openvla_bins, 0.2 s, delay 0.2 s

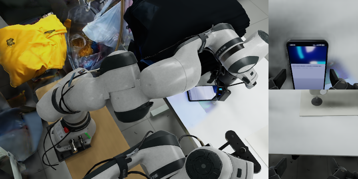R 285 247 804, 43 27 86, 46 76 -46, 89. L 339 9 1120, -27 52 81, 5 85 -53, 89. Camera 1218, 0 -53 -85

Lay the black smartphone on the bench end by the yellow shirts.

128 128 128 128 128 128 254 128 130 131 128 128 128 255
